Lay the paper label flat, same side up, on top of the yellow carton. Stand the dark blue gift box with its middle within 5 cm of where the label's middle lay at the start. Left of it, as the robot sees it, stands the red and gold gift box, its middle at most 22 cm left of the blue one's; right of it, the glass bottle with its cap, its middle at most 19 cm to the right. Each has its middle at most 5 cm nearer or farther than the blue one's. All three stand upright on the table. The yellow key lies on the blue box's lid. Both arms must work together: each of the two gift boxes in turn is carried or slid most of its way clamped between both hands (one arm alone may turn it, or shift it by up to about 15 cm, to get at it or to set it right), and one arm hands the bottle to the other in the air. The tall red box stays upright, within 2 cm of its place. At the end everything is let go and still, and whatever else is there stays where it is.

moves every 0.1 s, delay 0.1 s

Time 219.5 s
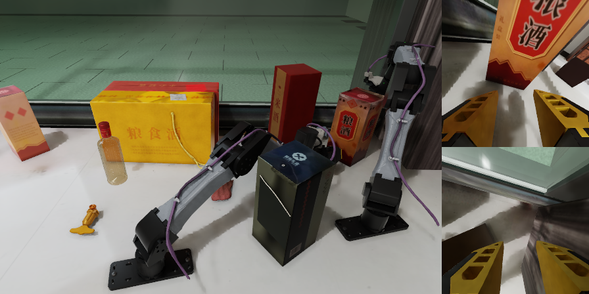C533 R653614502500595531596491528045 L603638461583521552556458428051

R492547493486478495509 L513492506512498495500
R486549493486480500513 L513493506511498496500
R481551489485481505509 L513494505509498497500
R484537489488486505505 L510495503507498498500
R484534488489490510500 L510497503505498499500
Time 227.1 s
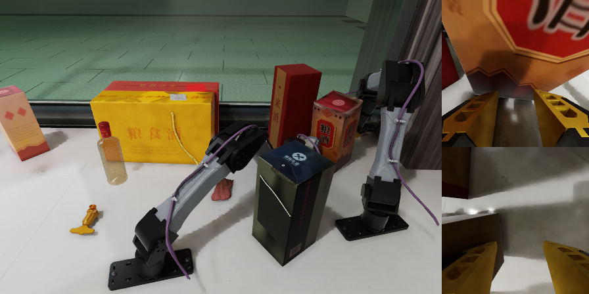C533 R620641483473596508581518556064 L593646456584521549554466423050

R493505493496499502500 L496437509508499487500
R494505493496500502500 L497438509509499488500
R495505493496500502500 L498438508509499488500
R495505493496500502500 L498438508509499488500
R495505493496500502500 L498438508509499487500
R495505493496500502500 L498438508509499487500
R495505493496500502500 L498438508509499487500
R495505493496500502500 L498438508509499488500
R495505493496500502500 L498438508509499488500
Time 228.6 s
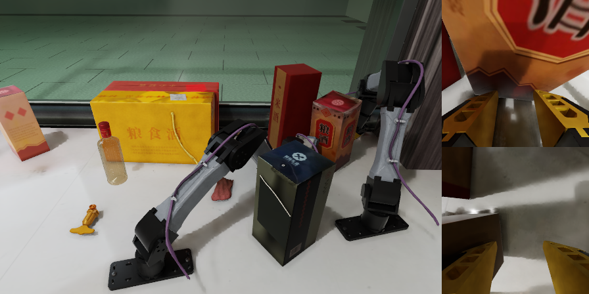C533 R620642483472596507581519556064 L592646456585522548553465423050

R491511487496499503500 L498446496507501490500
R489511484496499503500 L498449492506502492500
R486510482497499504500 L497454488504503495500
R484508481497499505500 L497460485501504497500
R479505479498500506500 L495461481500505500500
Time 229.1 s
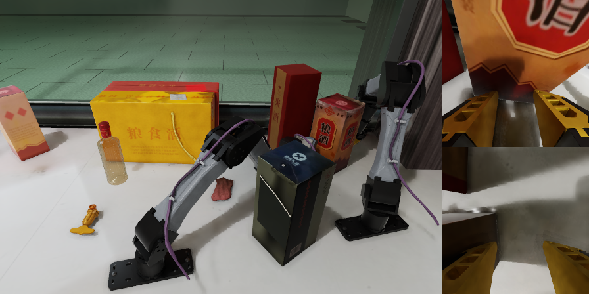C533 R618646479471595505580521556064 L589646452585526546553464423050

R477503477499500506500 L494462479499506502500
R475502475499500506500 L493463477499506502500
R475500475500500507500 L494463476501506501500
R475500477500500507500 L496460477505504496500
R475499478500501507500 L498456479508502492500
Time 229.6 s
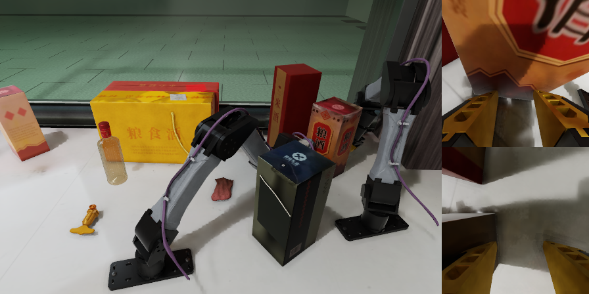C533 R612648470467594506580525555064 L583645444583539539553462424050

R475498479501501506500 L498458479509501491500
R474497480501501506500 L497458480510499490500
R473497481502501506500 L496458482510498489500
R474497484502500506500 L496459485510498488500
R479497489501501505500 L500458491509498488500
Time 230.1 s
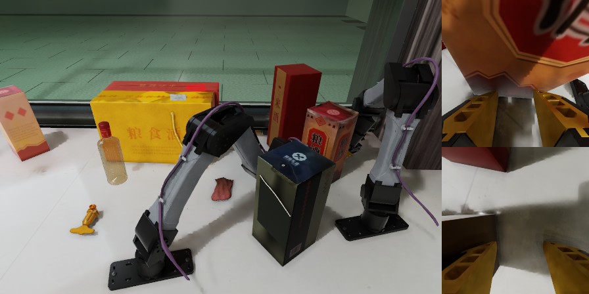C533 R604648461464593508579526555064 L576646434582542538554463424050

R482497492501501504500 L501458494509498488500
R484498493500501503500 L502458495509498488500
R485498493 L503458495508499488500
R487497494 L504458497508499488500
R489498495500500501500 L505458498508499487500
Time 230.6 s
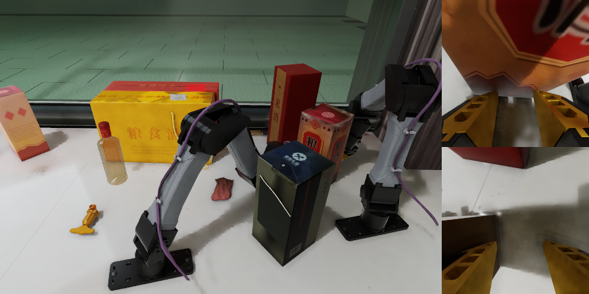C533 R600648457463592508579527556064 L572646430582542539555464425050

R490498495 L505458497508499487500
R490499496501500499500 L504459497508498488500
R493499496 L506459499509498488500
R496500498 L508458501509499488500
R498500500 L511458503509499488500
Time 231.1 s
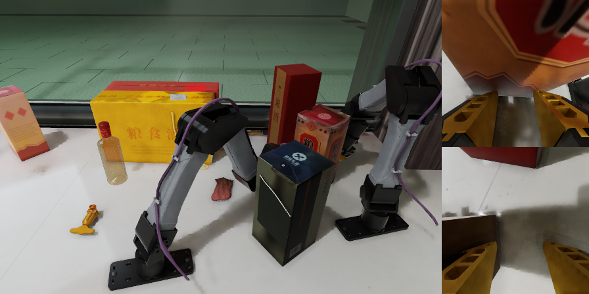C533 R597647455463593509579526556064 L569646428581542540555464425050

L511458503508499488500
L511458503508499488500
L511458503508499488500
L511458503508499488500
L511458503508500488500
L511458503508500488500
R502500506502501498500 L508466502506500491500
R506499511504501497500 L505473500504500494500
R510498516506501496500 L502481498501500497500
R513498521508502495500 L499488497499501500500
R521491527508502495500 L491480492
R530485533507502495500 L483473486
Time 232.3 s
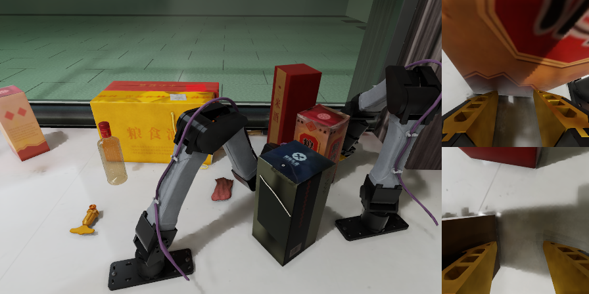C533 R597647455463593509579526556064 L568645427581543540556464426050

R533467538508502497500 L467464489502499499500
R533453538508502500500 L453465496502497501500
R529439533509502504500 L435476504503494503500
R527432528508502508500 L424487507504493505500
R523427521508501510500 L419497504505493507500
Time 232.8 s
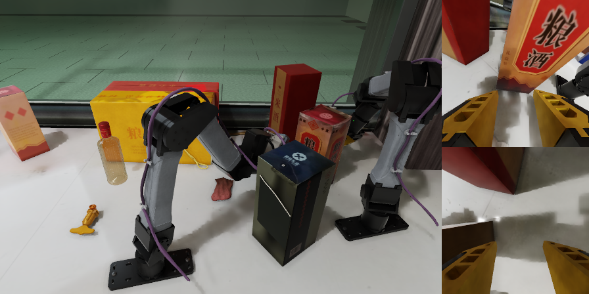C533 R605631466461590517581525554064 L552629428580536548560466427050

R519425517509501511500 L420500501506493507500
R508425510510498510500 L421499497507492507506
R500425506512496510500 L422498495508491506506
R484429501513491507500 L423498494508489506511
R473432497515488505500 L423500494508488506508
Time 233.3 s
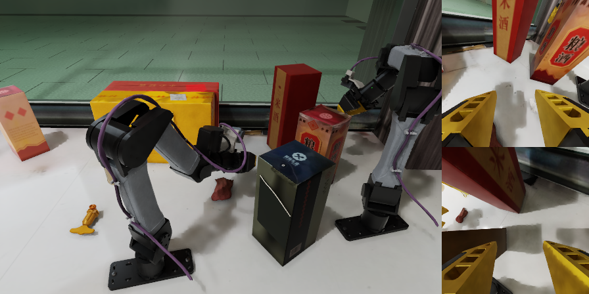C533 R607603470449582527577530556064 L520624431569533565573475436056

R458441491516483501500 L424503492508486506512
R446445487518479499500 L424506491507485506509
R439452482519476497500 L425507489506484506513
R439458481520476496500 L426506489506483505508
R438470479520475496500 L428505487505482505512
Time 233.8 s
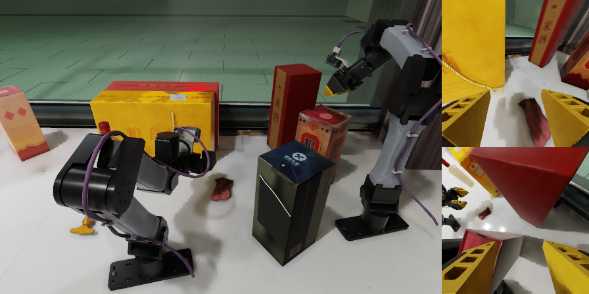C533 R584582462437575520556526579064 L481620431542523588591488459077

R438478478519475496500 L429506486504482504508
R439485478519476496500 L430505485504481504511
R440490480519477496500 L431505483504481503507
R441496482519478497500 L432502482504480503500
R440500483519479498500 L432497482505480504500
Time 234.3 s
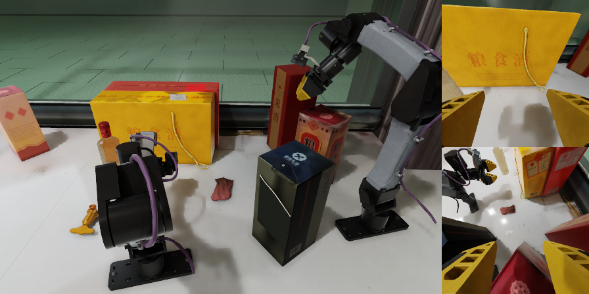C533 R554577441433574497516518597064 L446619427506516599600495495093

R441502485519481500500 L434497485505480504500
R440502488519482501500 L434500488504480503500
R445503495518486502500 L449503497503486502500
R448504501517489503500 L462499506504491503500
R456501509516494504500 L478490513506496505500
